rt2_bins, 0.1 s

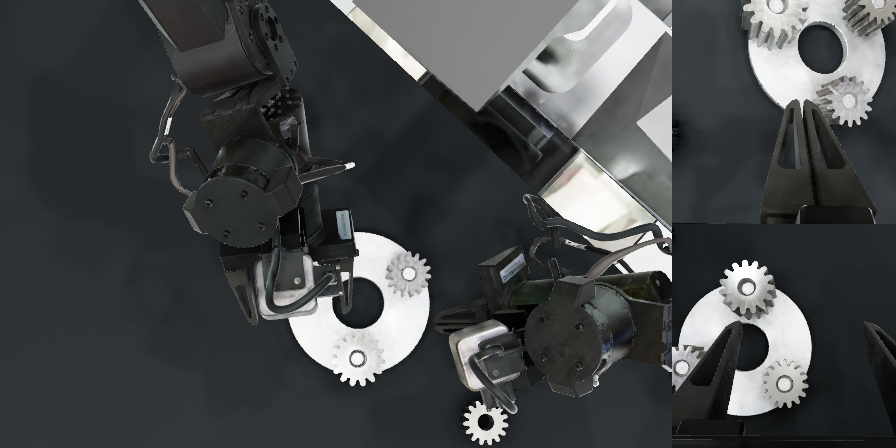R 326 28 97, 45 56 -69, 77 -64 -2, 71. L 243 131 71, 51 -49 -71, -48 -85 24, 0. Camera 336 82 855, -11 -11 -99, -69 72 0

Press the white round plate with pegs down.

0 124 136 125 128 128 131 64 128 128 128 128 128 128 255
